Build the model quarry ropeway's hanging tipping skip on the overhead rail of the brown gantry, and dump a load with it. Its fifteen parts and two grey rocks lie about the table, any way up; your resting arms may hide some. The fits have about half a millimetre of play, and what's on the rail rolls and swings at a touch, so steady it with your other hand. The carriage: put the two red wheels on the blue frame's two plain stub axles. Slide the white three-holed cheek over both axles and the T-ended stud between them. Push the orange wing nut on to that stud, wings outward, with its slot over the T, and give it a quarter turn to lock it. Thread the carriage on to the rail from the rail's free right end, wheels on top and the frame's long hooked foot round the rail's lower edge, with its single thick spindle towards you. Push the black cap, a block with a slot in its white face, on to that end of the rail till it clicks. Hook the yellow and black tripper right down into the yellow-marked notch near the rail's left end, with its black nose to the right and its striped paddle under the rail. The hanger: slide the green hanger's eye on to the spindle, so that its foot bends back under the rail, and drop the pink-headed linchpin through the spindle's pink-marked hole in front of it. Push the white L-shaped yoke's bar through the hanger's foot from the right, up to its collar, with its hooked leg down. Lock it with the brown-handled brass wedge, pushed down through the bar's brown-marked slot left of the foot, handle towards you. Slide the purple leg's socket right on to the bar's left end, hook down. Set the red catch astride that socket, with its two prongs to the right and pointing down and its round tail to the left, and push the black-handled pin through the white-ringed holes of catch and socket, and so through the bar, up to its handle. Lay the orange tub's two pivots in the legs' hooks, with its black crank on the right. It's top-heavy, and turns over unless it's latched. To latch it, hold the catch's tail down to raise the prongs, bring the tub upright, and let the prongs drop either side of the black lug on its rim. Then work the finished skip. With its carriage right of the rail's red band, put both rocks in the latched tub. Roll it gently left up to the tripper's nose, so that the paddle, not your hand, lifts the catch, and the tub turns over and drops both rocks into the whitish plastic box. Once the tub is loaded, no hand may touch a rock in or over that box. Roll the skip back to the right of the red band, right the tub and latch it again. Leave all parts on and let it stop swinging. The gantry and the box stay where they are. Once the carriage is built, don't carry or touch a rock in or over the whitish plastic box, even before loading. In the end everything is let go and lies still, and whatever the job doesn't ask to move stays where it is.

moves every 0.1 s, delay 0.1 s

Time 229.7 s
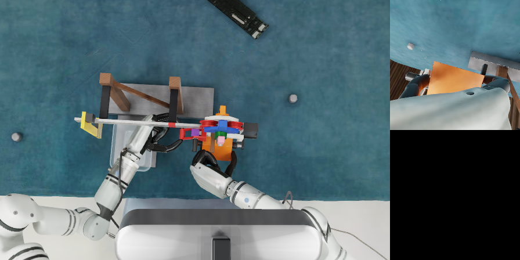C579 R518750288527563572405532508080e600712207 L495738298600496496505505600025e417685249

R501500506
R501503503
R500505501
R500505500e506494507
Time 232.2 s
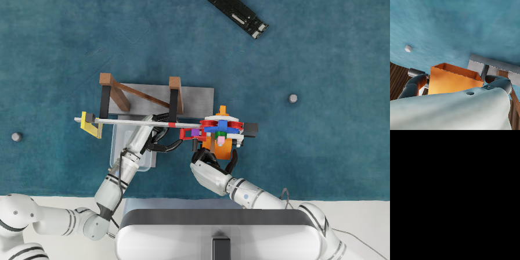C579 R518753288527564572405531508089e601711210 L495738298600496496505505600025e417685249

R497489490
R499494495
R499497498e502498502
R501500500e503497503
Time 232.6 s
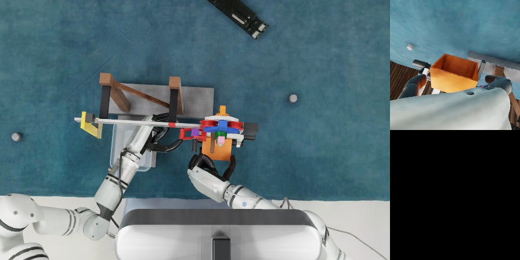C579 R516750285527564572405531508090e600712207 L495738298600496496505505600025e417685249

hold
hold
hold
hold
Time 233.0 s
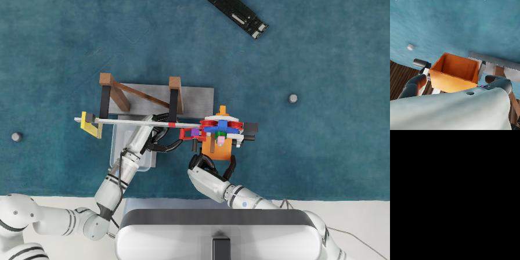C579 R516749285527564572405531508090e601711208 L495738298600496496505505600025e417685249

hold
hold
hold
hold
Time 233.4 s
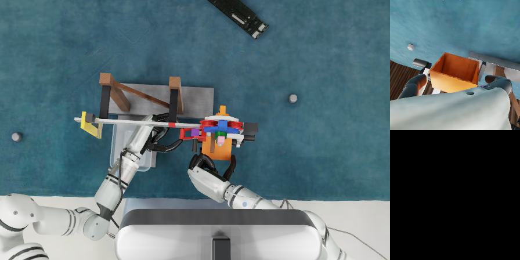C579 R517749285527564572405531508090e601711207 L495738298600496496505505600025e417685249

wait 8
R503501493497504506460
R507502485495508512460
R516505477490512518460
R523507472487515522475
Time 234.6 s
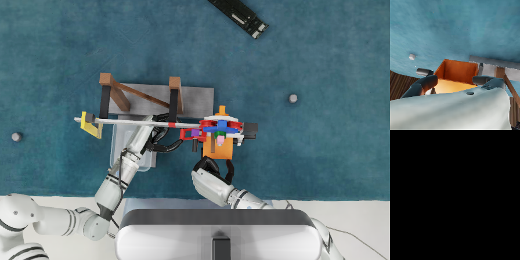C579 R519750281524571566403520514048e603710201 L495738298600496496505505600025e417685249

R531507473485516522489
R535508475483516521500
R541508480481516520500
R543508482480515519500
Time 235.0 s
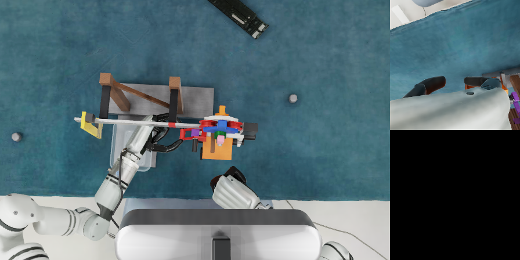C579 R530752270509590542407493535028e615696194 L495738298600496496505505600025e417685249

R545507489480514516500
R545506493479514514500
R543505500478516514500
R541505503477517514500
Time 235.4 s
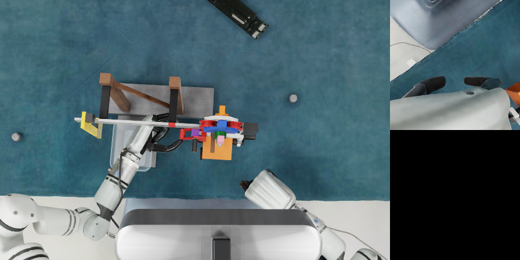C579 R547755266488599510421485559028e624676203 L495738298600496496505505600025e417685249

R537503510477518513500
R534502514477519513500
R525501520477520514500
R521502523476521514500
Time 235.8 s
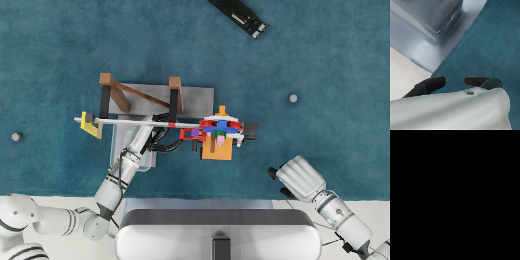C579 R561756270463591482444495583028e625665210 L495738298600496496505505600025e417685249

R511500527476522515500
R506500530477523515500
R495498532478524517500
R490499533478524518500
